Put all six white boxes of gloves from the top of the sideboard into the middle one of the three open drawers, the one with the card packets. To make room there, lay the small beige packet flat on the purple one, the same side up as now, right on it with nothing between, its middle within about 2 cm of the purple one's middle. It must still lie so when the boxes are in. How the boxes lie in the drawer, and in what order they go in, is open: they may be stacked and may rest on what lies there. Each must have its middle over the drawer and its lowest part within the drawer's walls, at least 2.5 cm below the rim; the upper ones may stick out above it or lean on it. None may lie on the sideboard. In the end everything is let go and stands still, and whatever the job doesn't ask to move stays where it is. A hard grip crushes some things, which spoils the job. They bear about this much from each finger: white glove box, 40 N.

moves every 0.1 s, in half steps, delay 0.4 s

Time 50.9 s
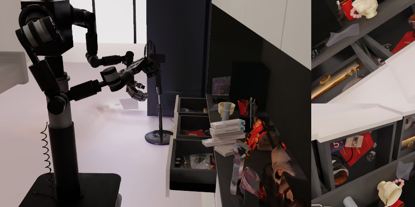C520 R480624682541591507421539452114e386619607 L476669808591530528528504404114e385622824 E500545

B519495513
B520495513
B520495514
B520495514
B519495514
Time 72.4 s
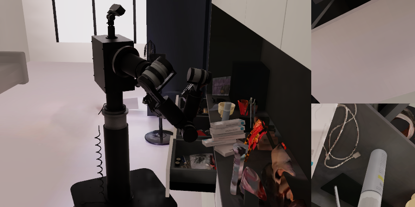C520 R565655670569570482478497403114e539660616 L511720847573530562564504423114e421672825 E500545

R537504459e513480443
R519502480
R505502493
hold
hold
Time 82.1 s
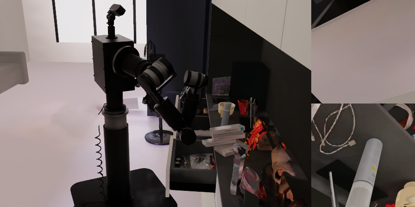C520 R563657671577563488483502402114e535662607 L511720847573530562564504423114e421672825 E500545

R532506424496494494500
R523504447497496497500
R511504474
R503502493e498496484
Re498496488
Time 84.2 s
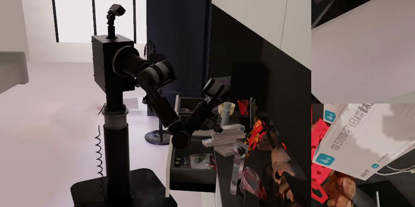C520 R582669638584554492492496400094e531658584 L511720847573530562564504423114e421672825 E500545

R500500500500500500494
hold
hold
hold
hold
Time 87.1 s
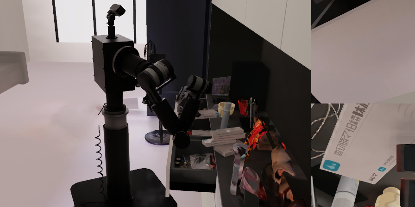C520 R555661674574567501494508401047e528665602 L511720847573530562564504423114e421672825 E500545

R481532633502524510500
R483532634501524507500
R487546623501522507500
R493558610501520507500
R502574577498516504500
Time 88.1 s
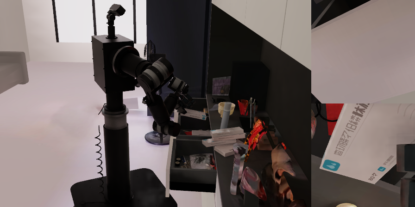C520 R548684736560577476457506410047e505668639 L511720847573530562564504423114e421672825 E500545

R543558501500500489500
R550544495501498487500
R554536495502498486500
R555536493504498486500
R551534493503498488500
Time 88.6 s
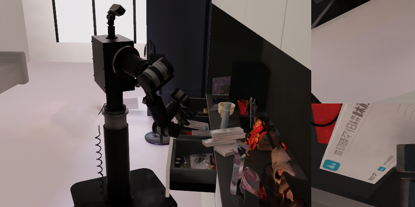C520 R554705740562574474456506411047e504669637 L511720847573530562564504423114e421672825 E500545

R546534493501498487500
R534530497500498489500
R523526497499498493500
R512514498499500497540
R503504499500500500540
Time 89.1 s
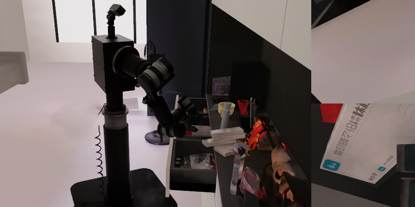C520 R568716738573565477459513410047e512669632 L511720847573530562564504423114e421672825 E500545

R498502499500500500528
R500502500500500500515
R500502500500500500505
hold
hold
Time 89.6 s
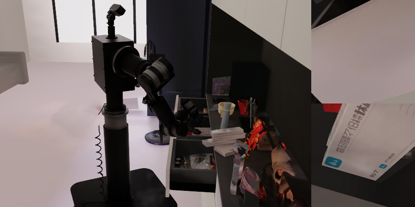C520 R573719739576561478461516409090e514669632 L511720847573530562564504423114e421672825 E500545

hold
hold
hold
hold
hold
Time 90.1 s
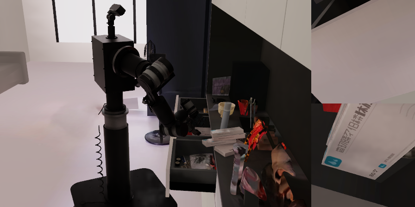C520 R573719739576561478461516409100e514669632 L511720847573530562564504423114e421672825 E500545

hold
R494482498502500501500
R492462494504500500500
R482430492504500502505
R473406491500502504505
R469386485495504507508
R467378482490504509507
R473390452490500504505
R479402422493496501500
R487432392493490501500
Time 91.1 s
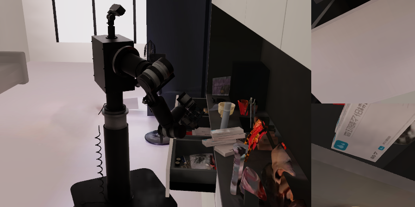C520 R568703736573564477459515410107e512670631 L511720847573530562564504423114e421672825 E500545

R493450379494488498500
R493456373494488498500
R493456373494488498500
R498458373495486496500
R501460374495486496500
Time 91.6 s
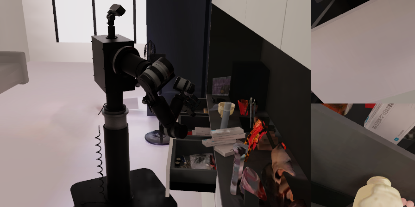C520 R561678718572565476462507408114e516669629 L511720847572530562564504423114e420672825 E500545

R511468377494488493500e532484420
R523474379493488491500
R533486386494490489500
R543494390494492484500
R548502399494494484500
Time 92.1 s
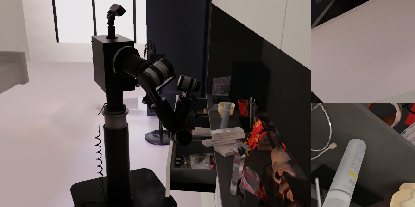C520 R560667688575563481472504404114e524668611 L511720847572530562564504423114e420672825 E500545

R551508406493494486500
R539508430495498491500
R526506450496498494500
R512504477
R503504493
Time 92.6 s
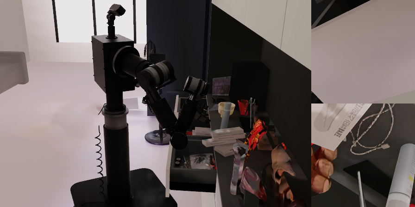C520 R571664657585550485482502402114e526662588 L511720847572530562564504423114e420672825 E500545

hold
hold
hold
R510510498
R518522494498502499500
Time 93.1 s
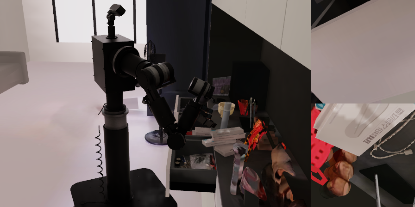C520 R576665648587546485483500401114e524660582 L511720847572530562564504423114e420672825 E500545

R523536492
R526546489
R519542491
R512534492
R505520498499502502486
R500512504499502502486
R501508507500500500492
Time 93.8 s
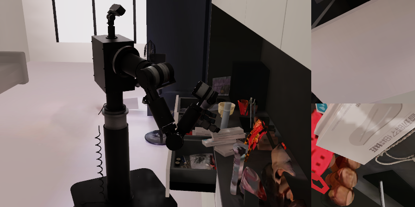C520 R582672646588546484483500402114e521661582 L511720847572530562564504423114e420672825 E500545

R501508507500500500488
R501504503500500500460
R499502502500500500460
hold
R500500500500500500494
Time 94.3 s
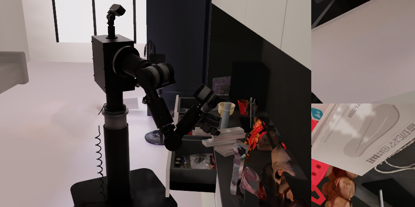C520 R582677647587546484482499402088e519662583 L511720847572530562564504423114e420672825 E500545

hold
hold
hold
hold
hold
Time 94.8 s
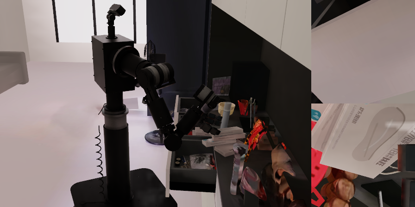C520 R582677647587547483482499402048e519662583 L511720847572530562564504423114e420672825 E500545

R497488503
R494476504502500501500
R481462503509500504500
R467454501517500507500
R470464500515498506500
R475476498511498505500e487496486
R488488497506500502500e492498488
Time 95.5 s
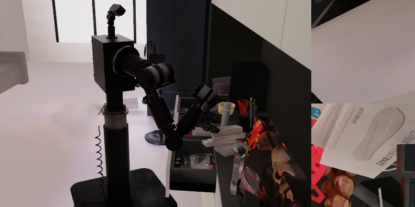C520 R581674647586548484482500402047e520662583 L511720847572530562564504423114e420672825 E500545

R496498498
hold
hold
hold
R487498516501496503500
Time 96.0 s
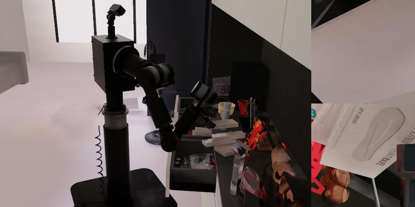C520 R575667647584553489482509402047e518662581 L511720847573530562564504423114e421672825 E500545

R473498534501494503500
R446494562502488505500
R425492583503484508500
R424496602504486510500
R429500616506492511500
R445506629506502511500
R458512634506510511500
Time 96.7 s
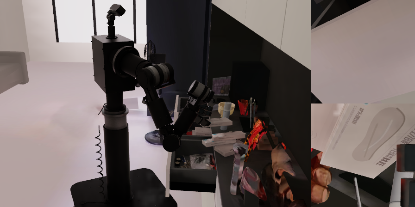C520 R567666656582556494487509401047e519663585 L511720847573530562564504423114e421672825 E500545

R474516639504516510500e481522607
R480522639503520512500e471516609
R485522639504522510500
R483520638504522510500
R487526633502520510500
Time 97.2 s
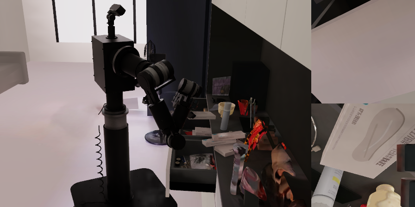C520 R552668688576565497486512402047e517669605 L511720847573530562564504423114e421672825 E500545

R489534630502518510500
R497558601502516505500
R505578571503512503500
R511590541501510503500
R512590523500506500500
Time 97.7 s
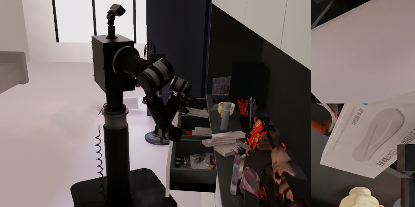C520 R548676723567573484466511407047e507670630 L511720847573530562564504423114e421672825 E500545

R525582513500504496500
R535574509499502491500
R550552500499498487500
R556534496499496487500
R561524494500496485500
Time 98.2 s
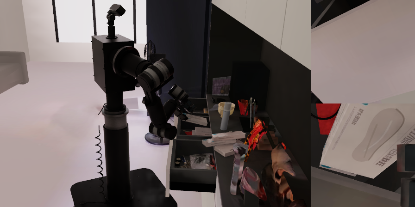C520 R551696738565574480458512410047e501670635 L511720847572530562564504423114e420672825 E500545

R561522494498496484500
R558524492497496486500
R551524493499496487500
R534526497499498491500
R520526498
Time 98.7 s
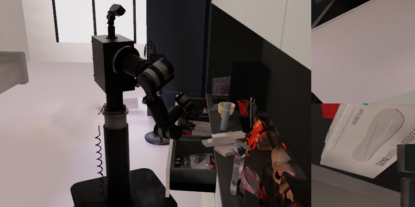C520 R563707738573566481462517409047e507670631 L511720847572530562564504423114e421672825 E500545

R507516499501500498540
R503504499501500498540
R500500500500500500528
R500500500500500500514
hold
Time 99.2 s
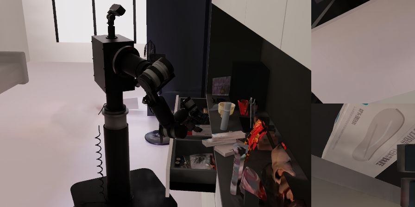C520 R574714736580557482466519408060e513670630 L511720847572530562564504423114e421672825 E500545

hold
hold
hold
hold
hold
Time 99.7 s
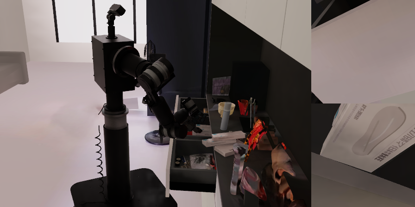C520 R574713737580557483466520408100e514670630 L511720847572530562564504423114e421672825 E500545

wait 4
R496482498
R494462498498498499500
R480432496494502504506
R466408492494506508506
R458392482495506511508
R453390467496508516507
R464410431496504516500
R478434397495498513500
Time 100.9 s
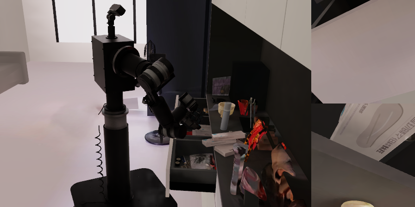C520 R572706735579558480465516408104e513670630 L511720847572530562564504423114e421672825 E500545

R489452378495496513500
R493462373494494513500
R494464371494494513500
R494464371495492511500
R506468374495492511500
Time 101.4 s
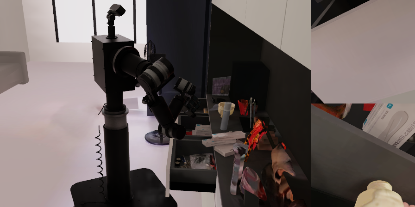C520 R562680719569568475460507409113e514669631 L511720848572530562564504423114e420672825 E500545

R518472377495494511500
R540478386497496512500
R556486395497498512500
R573494410498502510500
R583500422498504510500
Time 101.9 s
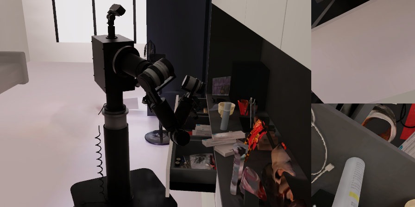C520 R561670686562575476465499406113e524667615 L511720847572530562564504423114e420672825 E500545

R587502428498506510500
R588504431498506510500
R587504435501506509500
R583504438501506509500
R564502451499504508500
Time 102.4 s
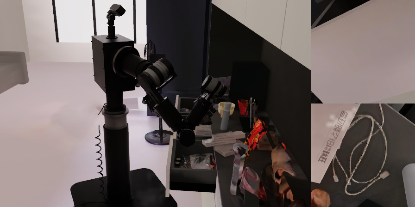C520 R578668661553581474465493407113e537660601 L511720847572530562564504423114e420672825 E500545

R545502465498502506500
R522500483
R506500496
hold
hold
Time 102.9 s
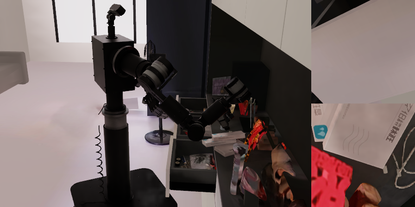C520 R598669646546584471462490408113e548652596 L511720847572530562564504423114e420672825 E500545

hold
R510510498
R522520494499498502500
R531532489
R533540488501498503500
R522536490
R512530492
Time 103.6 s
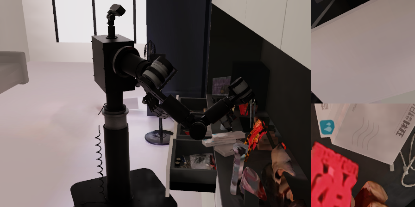C520 R601670645546584471462489408113e550650596 L511720847572530562564504423114e420672825 E500545

R506518501500500500488
R502510510500500500488
R503506514500500500491
R501506513500500500487
R502504512500500500491
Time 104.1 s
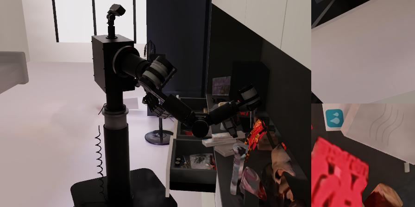C520 R607679643545585472464489407106e552648596 L511720847572530562564504423114e420672825 E500545

R501504509500500500488
R500502504500500500483
R500502500500500500482
hold
hold
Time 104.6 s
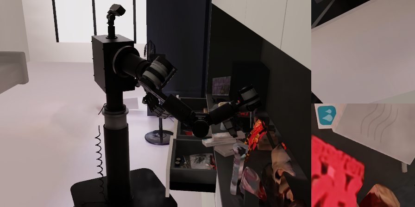C520 R608680645545585472464489408077e552648597 L511720847572530562564504423114e420672825 E500545

hold
hold
hold
hold
R490478502504500502500
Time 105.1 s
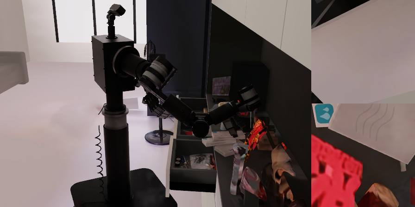C520 R608681646545585472464489408060e552649598 L511720847572530562564504423114e420672825 E500545

R481456505507500503500
R469456502514500508500
R460462498519500510500
R475480498513500505500
R494496499
hold
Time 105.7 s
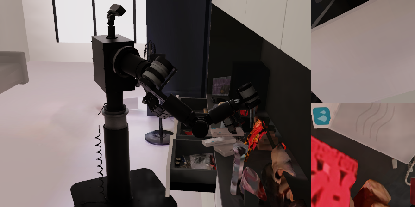C520 R605675646543587476464492407060e552649597 L511720847572530562564504423114e420672825 E500545

hold
hold
R486496513499498497500
R471492527499496493500
R443486547501494487500
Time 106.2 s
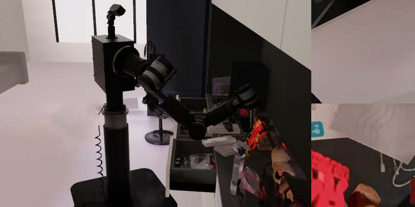C520 R601671645540590482464497407060e549650596 L511720847573530562564504423114e421672825 E500545

R421482564501492483500
R406480578502490481500
R401478584502490481500
R410486599500492478500
R421496610499496476500
R448512619498500473500
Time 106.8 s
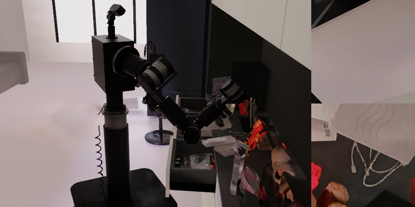C520 R587667657550585483468500405060e542657599 L511720847573530562564504423114e421672825 E500545

R469524624498504473500
R484532626500508474500
R491534629500508474500
R496538628499508476500
R498536629500508474500
